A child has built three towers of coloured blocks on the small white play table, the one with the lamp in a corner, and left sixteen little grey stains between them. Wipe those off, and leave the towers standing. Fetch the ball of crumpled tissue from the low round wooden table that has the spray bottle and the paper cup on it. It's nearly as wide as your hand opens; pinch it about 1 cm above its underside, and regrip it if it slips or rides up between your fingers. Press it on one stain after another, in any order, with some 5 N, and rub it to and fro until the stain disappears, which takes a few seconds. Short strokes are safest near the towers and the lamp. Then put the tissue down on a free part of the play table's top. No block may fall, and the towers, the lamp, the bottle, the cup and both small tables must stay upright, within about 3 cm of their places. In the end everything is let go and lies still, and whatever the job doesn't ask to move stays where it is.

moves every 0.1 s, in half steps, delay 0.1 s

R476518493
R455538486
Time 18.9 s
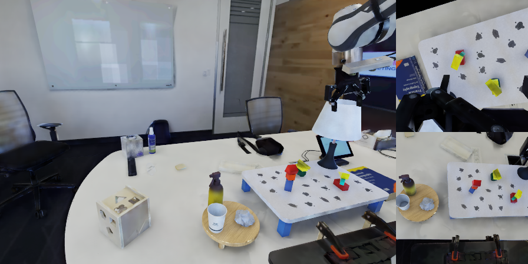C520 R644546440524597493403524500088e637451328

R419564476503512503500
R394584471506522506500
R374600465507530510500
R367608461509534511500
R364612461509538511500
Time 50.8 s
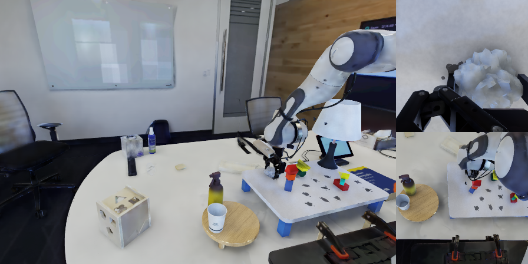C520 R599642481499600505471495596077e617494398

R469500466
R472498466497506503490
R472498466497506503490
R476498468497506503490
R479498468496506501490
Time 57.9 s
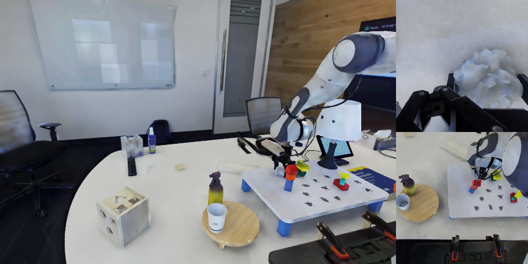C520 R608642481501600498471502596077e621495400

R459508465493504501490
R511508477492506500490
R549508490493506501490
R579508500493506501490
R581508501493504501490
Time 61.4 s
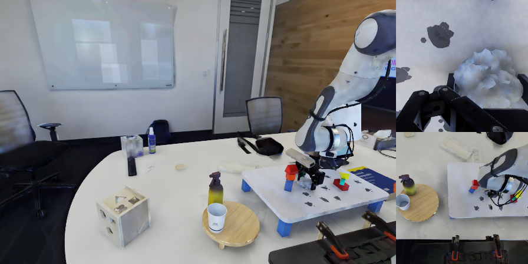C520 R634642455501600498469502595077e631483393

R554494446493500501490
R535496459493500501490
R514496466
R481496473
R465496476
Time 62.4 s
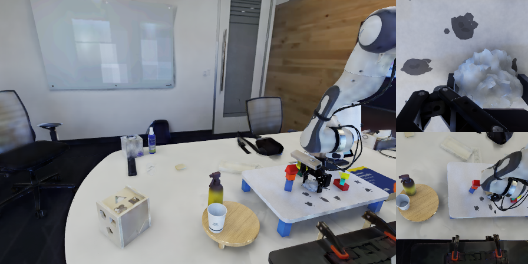C520 R635641452502600497467503594077e631481392

R460498480
R463500480
R466502480
R469504480
R476504482
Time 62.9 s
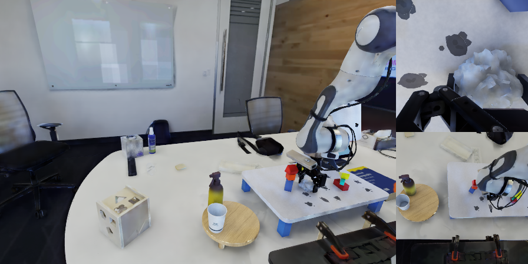C520 R631641452502600497467503594077e629481392

R480504480
R484506482
R484506482
R500500500500500500490
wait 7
R493500490499502501490
R484500482496504501490
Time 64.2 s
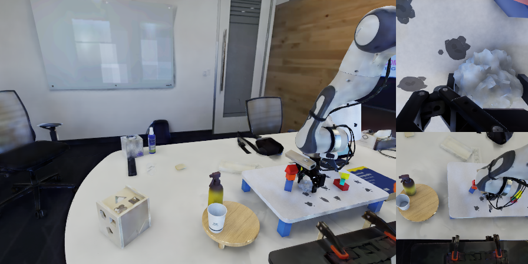C520 R631642452502600497467503594077e629481392

R515502479494504503490
R547504476
R576504474
R580502473
R561502473
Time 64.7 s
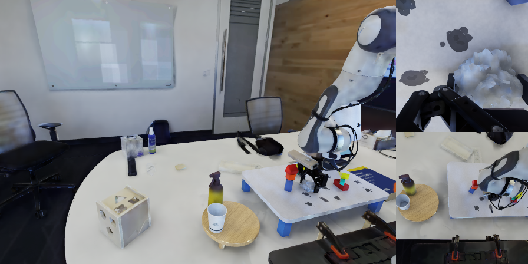C520 R637641452501600497469503595077e632481392

R532500473
R480500477
R441498480
R411500485
R408498485
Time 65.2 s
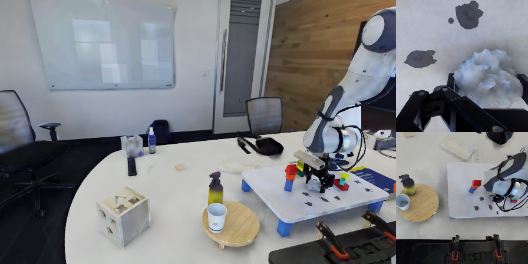C520 R639642452501600497470504595077e634481392

R429500483
R458500483
R511502480
R554502480
R583502476
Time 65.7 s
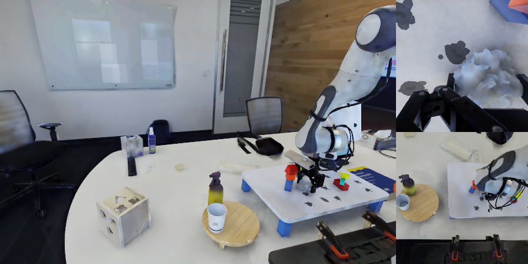C520 R630642452501600497468503595077e631481392

R583502476
R564502476
R537500474
R484500479
R445500485
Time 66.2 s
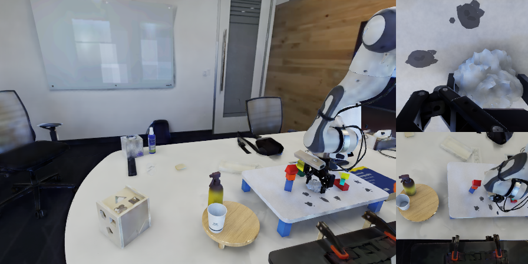C520 R640642451501600496470504595077e635481392

R415500486
R414500488
R432500486
R458500486
R511500483
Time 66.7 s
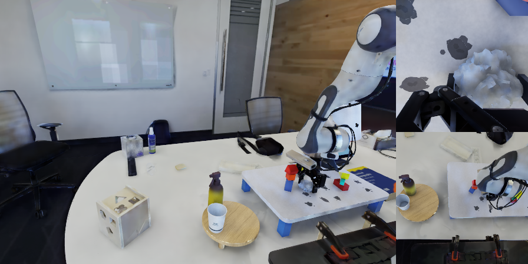C520 R629641451501600497468504595077e631481392

R552502481
R583504478
R583502478
R565502477
R537502477
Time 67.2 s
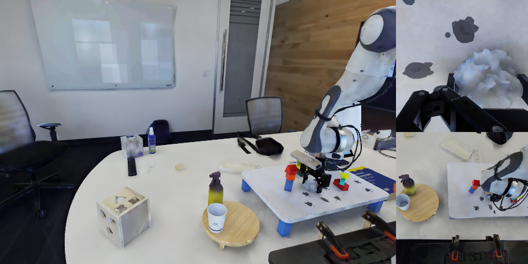C520 R639642451501600496469504595077e633481392

R500502463499498501490
R474502449501496501490
R459504434
R444502420
R439500414
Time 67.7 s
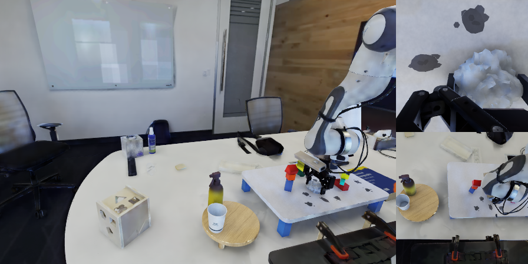C520 R638642448501600499468501595077e634480391

R437498415493500501490
R440498418490502501490
R445496422489502500490
R457496413492502500490
R468496401493502499490
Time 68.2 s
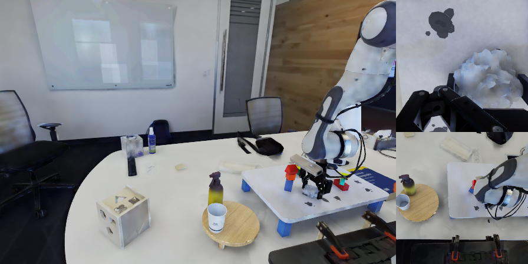C520 R630642440501600498467502594077e630478389

R481496414494502500490
R490496431494502500490
R501496479494504500490
R504496521494504500490
R507496555494504500490
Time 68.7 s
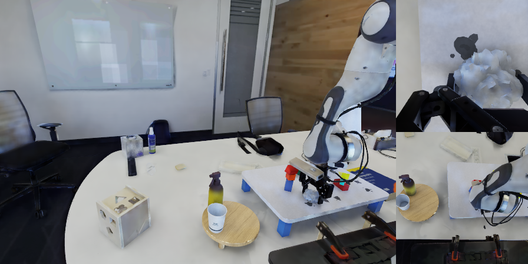C520 R627641433501600497467503594077e628476388

R509498562
R509502548
R507508527
R501510479
R498510442
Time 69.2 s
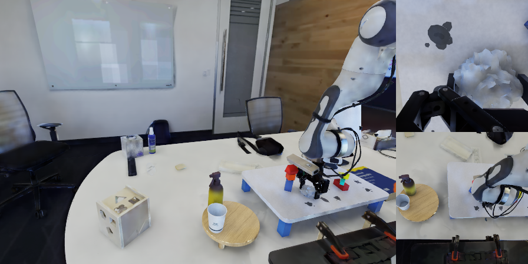C520 R628641441501600496468504595077e628478389

R494508412
R494506404
R494504410492502500490
R494502426492502500490
R498502473492502500490
